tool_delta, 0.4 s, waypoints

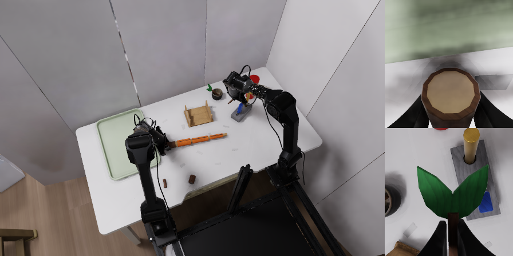R 216 1130 896, 19 92 33, 62 15 -77, 7. L -133 1273 689, 45 89 9, -22 1 98, 34. Camera 1292, 0 85 53, 100 1 0

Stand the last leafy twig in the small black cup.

R511420505514530470493 L498498501501500502489
